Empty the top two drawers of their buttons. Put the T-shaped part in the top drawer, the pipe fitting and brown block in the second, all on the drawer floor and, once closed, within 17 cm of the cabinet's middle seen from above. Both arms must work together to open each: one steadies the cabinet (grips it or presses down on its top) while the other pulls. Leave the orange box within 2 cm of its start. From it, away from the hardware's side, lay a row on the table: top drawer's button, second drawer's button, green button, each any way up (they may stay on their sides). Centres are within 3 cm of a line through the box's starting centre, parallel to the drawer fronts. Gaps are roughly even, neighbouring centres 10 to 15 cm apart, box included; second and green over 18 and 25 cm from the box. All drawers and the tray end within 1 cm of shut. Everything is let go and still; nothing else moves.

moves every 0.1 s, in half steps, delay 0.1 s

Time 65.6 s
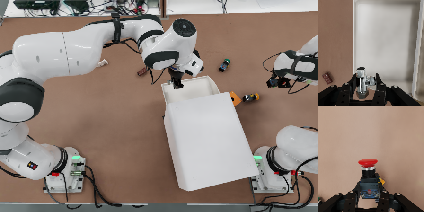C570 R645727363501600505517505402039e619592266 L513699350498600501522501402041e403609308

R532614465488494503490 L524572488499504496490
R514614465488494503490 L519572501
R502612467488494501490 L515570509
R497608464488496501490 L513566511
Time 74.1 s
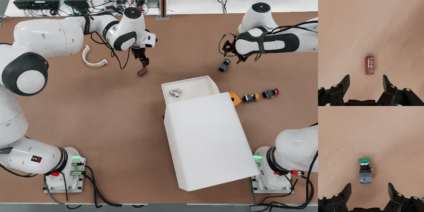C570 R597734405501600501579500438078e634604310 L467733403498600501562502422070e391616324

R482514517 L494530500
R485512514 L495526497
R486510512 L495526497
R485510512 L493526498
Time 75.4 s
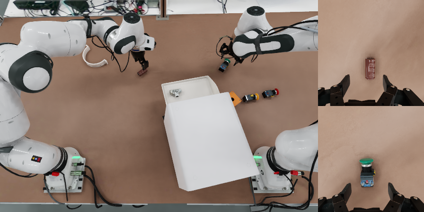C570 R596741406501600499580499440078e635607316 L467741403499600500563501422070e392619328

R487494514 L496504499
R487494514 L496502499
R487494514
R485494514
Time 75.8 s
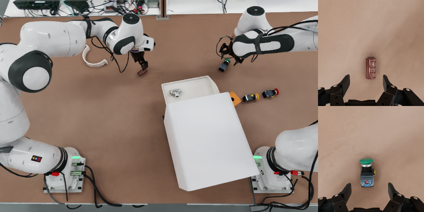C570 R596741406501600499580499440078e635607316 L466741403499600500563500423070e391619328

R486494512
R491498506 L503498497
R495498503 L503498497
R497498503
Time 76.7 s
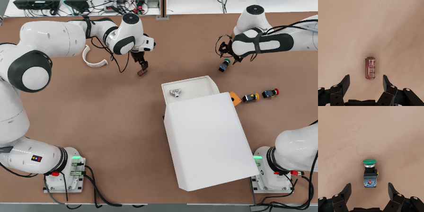C570 R595740408500600500580500440078e635608317 L466741403500600500562500422070e391619328

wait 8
R499526494 L504524499
R496548493 L508548498
R496548493 L510548499
R500554498 L511554501
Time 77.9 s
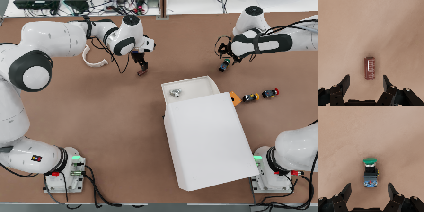C570 R594743407500600499580499440078e635609318 L466744402500600499562499421070e391620329

R502552501 L509552504
R503546503 L508546506
R503540503 L506540509504496501500
R503530503 L507530511505494503500
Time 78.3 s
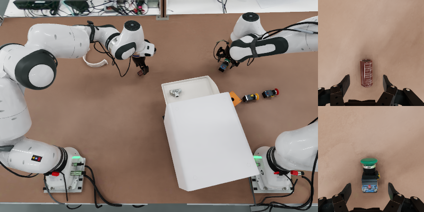C570 R594751406499600498580499440078e635613322 L467752401501600498561498420070e392624332

R503524505 L507524511505494503500
R503520505 L507520511505494503500
R504520507 L507520511505494503500
R502520508 L505522513505494503500
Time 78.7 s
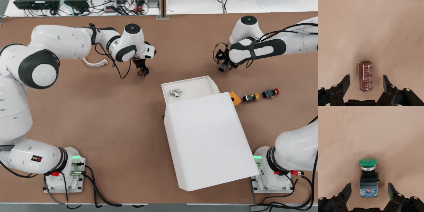C570 R594755406499600498580499440078e635614324 L467756401501600498560498420070e392626333

R502520508 L505522513505494503500
R502518508 L505520513505494503500
R502512508 L507514513505492503500
R503506505 L507508513505492503500
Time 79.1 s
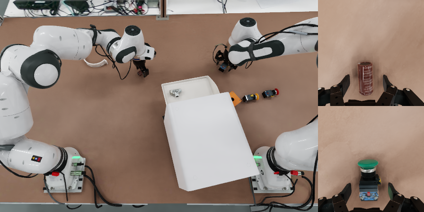C570 R593757406499600498580499440078e635616325 L467758401501600498560498420070e393627333

R503502505 L507504513505492503500
R503500505 L507502513505494503500
R503500505 L507502513505494503500
R503500505 L505502513505494503500
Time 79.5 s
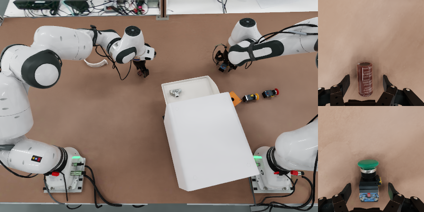C570 R593757406499600498580499440078e635616326 L467759401501600498560498420070e393627334

R503500503 L505502513505494503500
L505502513505494503500
L505502513503494503500
L505502513503494503500
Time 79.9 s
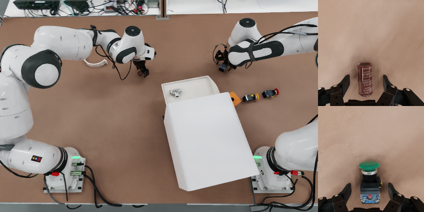C570 R594757407500600499580500440078e635616326 L467758401501600498561498420070e393627334

L507502511503494503500
R501500498 L506502509503494503500
R501500496 L504504507503496503500
R501500496 L504504507
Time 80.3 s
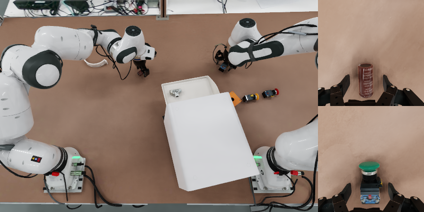C570 R594757407500600500580500440078e635616326 L467758402501600499561498421070e393627334

R501500496 L502502508
L502502508
L502502508
L502502508
L502502508
L504502507
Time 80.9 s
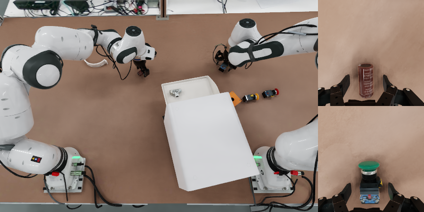C570 R594758407500600499580500440078e635616326 L467759402501600499561499421070e394627333

L503502505
L503502503
hold
hold
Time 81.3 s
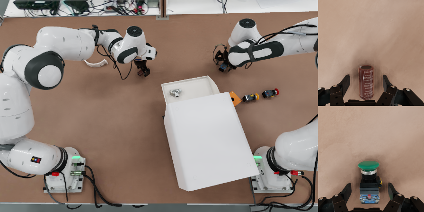C570 R594758407500600499580500440078e635616326 L468759402500600500562500422070e395628333

hold
R502498500500500500478 L498500500500498500475
R502498500500500500478 L500500500498498500475
R502498500500500500469 L500502498498500500466
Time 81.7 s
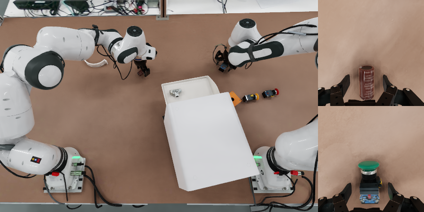C570 R594758407500600499580500440069e635616326 L468759403500600500562500422063e395628333

R502498500500500500484 L500502498498500500481
R502498500500500500460 L500502498498500500460
R502498500500500500460 L500500498500500500464
R502498500500500500460 L500498498500500500465
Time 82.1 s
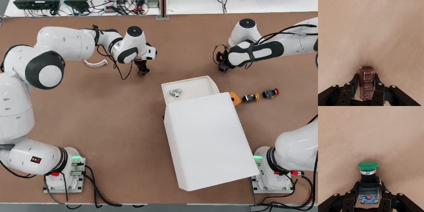C570 R594758407500600499580500440044e635616326 L468759403500600500563500422033e395628334

R502498500500500500460 L500498498500500500470
R502498500500500500460 L500498498500500500470
R502498500500500500460 L500498498500500500470
hold
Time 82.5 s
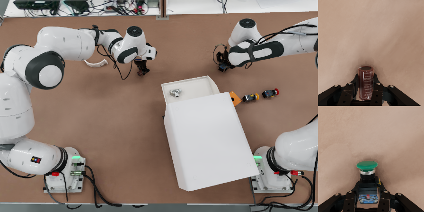C570 R594758407500600500580500440042e635615325 L468759403500600500563500422031e395628333

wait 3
R500472500 L500470498
R500444500 L500442498
R516408490500504500490 L508400490498502500490
R530382474498506500490 L515364480498504500490
R553404456496512501490 L529366462496510501490
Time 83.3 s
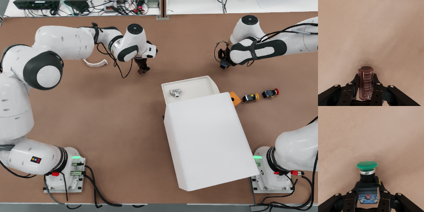C570 R596751409501600502579501439042e635612322 L469753404500600501562501422031e395626332

R568434443494514501490 L540384448496516499490
R577466437495518503490 L547408441494522500490
R553488449493512506490 L535444450493518498490
R548494455496512507490 L539454449491520498490
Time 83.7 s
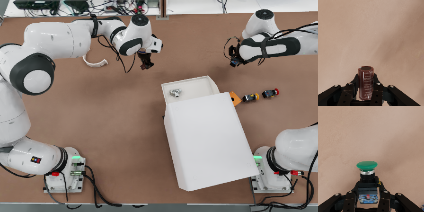C570 R608740403503600502573499432042e636604311 L476736399499600503557503418031e394619326

R548496461498514509490 L545452449491522498490
R556494459498516509490 L554444445491526498490
R543492468500512506490 L544448454493522498490
R548488469500512506490 L546444453493518498490
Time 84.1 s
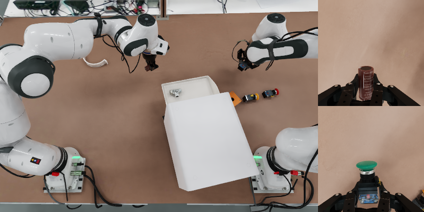C570 R618741396503600500567498425042e637601306 L483731393499600503550503413031e396618324

R552488468501512506490 L547440451493516498490
R563488463501514506490 L553434447493516498490
R549490473501512506490 L542444454493514498490
R553488472501512506490 L544444454491514498490
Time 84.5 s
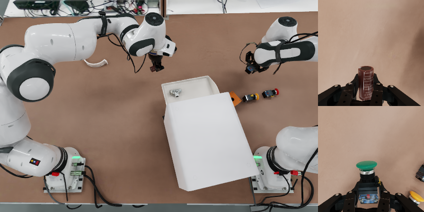C570 R629741390503600499559498420042e637598300 L493723387499600503544503410031e399617321

R555488472501514506490 L548442453491514498490
R564488467501516506490 L555436449491516498490
R550490477501512506490 L545446458491514498490
R553490474501512506490 L548448455491514498490
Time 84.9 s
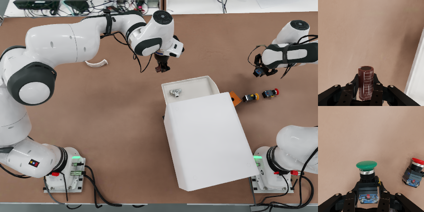C570 R640740385503600499552497414041e637597296 L500716382499600503540504409031e402616319

R555490473503512505490 L552448452491514498490
R565488471503514505490 L560444445491516498490
R550488479503510505490 L552456454491514496490
R552488478503512505490 L558460452491514496490
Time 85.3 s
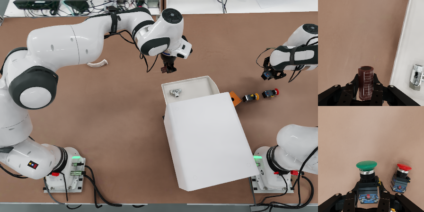C570 R650740379503600498544497410041e637596293 L507708376498600504536504407031e405616317

R556488475503514505490 L561466449489514497490
R565490471503516505490 L570466445489516499490
R550490479503510505490 L558474454489514499490
R555490480503512505490 L564482451491514498490
